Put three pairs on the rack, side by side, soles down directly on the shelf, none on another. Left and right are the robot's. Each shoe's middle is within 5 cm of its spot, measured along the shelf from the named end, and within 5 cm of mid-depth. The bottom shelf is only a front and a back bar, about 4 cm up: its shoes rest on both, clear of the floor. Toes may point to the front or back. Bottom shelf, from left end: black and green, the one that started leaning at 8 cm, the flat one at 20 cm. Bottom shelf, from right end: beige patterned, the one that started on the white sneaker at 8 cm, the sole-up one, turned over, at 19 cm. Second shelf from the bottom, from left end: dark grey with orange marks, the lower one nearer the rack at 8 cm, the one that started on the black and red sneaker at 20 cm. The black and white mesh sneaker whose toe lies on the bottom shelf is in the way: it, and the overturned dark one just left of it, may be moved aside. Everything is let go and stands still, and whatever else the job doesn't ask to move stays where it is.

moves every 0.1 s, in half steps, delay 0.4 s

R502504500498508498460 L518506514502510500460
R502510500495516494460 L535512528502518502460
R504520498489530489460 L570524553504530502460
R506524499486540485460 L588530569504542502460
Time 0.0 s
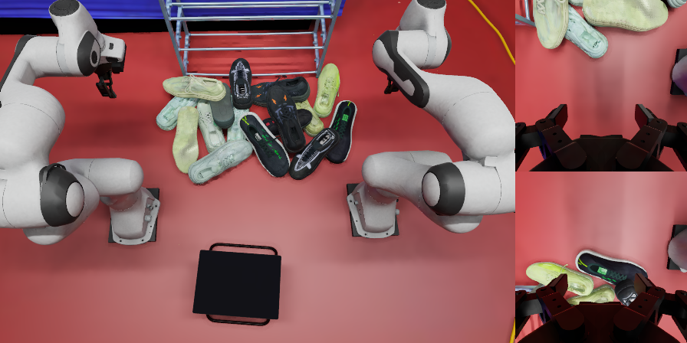C571 R607748417501600498505498400085e611663300 L383747412498600500501500400085e386663294

R508532499480552480465 L601532577506546501464
R510536499477564478474 L599532578506548501473
R508542499475570477484 L604530571508548501482
R510540499475572475493 L608532565510548499491
R510540497475572475500 L614534552512548499500
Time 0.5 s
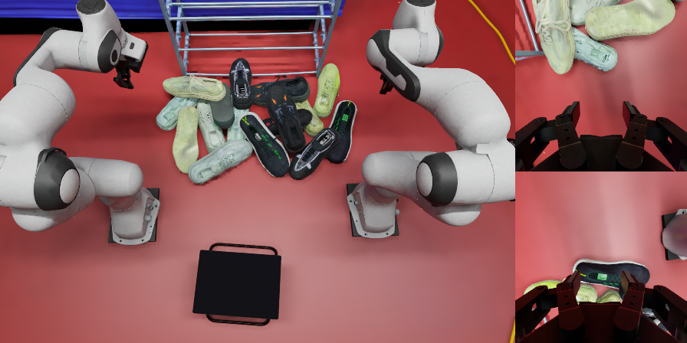C571 R608752416507599489478491403049e608660307 L398752423497600505474504404051e384659305

R508542499475572475500 L618534545512546499500
R497550510474570481500 L622534533512544497500
R486558522472568485500 L624532527512544497500
R467570546475562493500 L622534515513544494500
R456578559476556499500 L624534509513542494500
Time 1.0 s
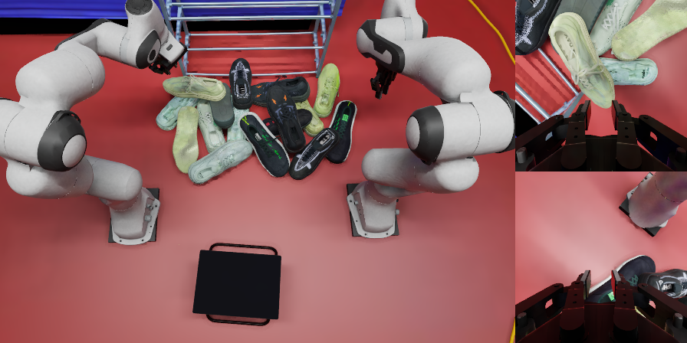C571 R611764414511591460421484441028e605656331 L427761439501599515434512426028e387655326

R447578568478548504500 L625534502513540493500
R447576570481540508500 L625532504513540494500
R453562566485532510500 L607526506513534494500
R456554557489528509500 L589524504510528495500
R468536540492520505500 L559516504506520497500
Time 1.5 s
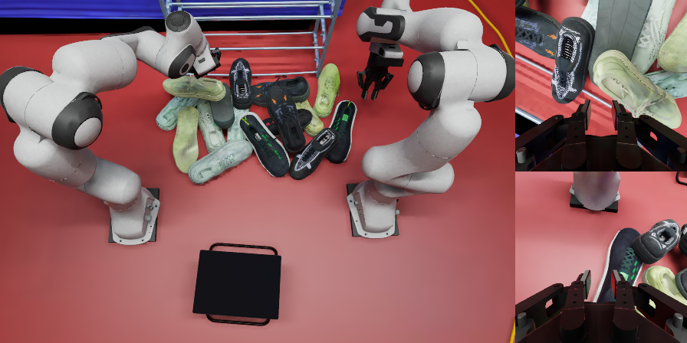C571 R604782423489578439401485498028e612661363 L460769443513596524411522460028e395657341

R479526528494512503500 L543512503504514498500
R491508513 L521504504504508500500
R497500506 L506502501
hold
hold
